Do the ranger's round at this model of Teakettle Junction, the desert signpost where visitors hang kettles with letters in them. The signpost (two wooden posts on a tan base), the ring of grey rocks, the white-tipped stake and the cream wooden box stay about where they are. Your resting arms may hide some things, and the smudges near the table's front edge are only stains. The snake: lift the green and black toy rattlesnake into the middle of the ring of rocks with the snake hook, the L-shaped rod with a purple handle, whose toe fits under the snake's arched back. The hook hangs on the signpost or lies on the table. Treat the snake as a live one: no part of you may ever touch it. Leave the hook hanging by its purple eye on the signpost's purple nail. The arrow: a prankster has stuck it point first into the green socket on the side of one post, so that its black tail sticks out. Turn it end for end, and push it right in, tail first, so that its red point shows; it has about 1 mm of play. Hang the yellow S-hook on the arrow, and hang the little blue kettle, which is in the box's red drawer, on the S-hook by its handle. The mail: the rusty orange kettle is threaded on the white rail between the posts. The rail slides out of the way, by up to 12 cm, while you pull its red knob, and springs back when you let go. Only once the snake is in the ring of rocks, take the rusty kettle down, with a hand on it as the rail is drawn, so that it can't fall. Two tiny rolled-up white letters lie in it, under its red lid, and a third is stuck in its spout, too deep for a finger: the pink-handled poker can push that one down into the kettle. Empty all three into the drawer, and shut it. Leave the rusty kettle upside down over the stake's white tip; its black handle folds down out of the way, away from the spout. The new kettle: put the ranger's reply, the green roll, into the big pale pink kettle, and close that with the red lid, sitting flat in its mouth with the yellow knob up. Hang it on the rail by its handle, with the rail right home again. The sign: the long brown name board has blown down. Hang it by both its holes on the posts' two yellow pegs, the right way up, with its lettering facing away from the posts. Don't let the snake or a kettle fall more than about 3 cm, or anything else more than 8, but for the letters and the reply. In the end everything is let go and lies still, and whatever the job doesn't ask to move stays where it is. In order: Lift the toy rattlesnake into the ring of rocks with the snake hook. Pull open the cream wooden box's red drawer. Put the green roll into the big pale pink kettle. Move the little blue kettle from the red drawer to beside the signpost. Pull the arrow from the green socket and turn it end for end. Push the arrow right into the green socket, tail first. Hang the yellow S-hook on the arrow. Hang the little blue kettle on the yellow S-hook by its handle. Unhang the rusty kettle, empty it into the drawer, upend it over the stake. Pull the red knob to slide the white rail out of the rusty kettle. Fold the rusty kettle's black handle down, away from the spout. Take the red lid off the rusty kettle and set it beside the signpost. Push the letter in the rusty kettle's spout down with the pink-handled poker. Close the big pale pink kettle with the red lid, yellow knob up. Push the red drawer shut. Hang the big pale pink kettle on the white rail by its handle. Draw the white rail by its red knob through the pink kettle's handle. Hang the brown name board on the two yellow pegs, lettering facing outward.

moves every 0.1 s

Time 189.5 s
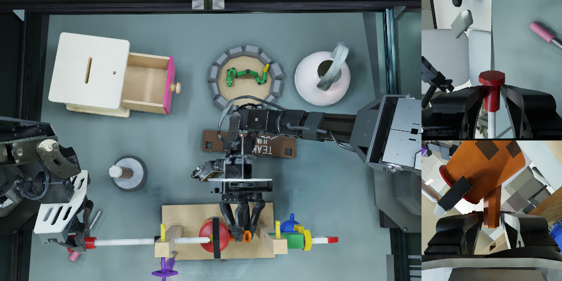C583 R516676222494504400430428501021 L443669223500564423500423436019

L490499500
L493499500
L495499500
L497499500
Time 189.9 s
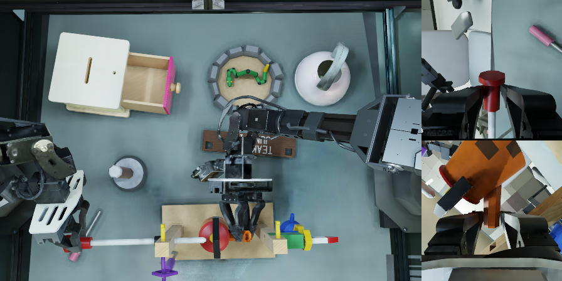C583 R516675222494504400430428501021 L441669223500564423500423436019

L497499500
L497499500
L497499501
L497499500
L498499500
L498499500
L498499500
L498499501
L497499500
L497499500
R503499513 L498499500
R505497525501501501490 L498499500
R504494537501504501490 L506499500
R502491544501507503490 L514499501
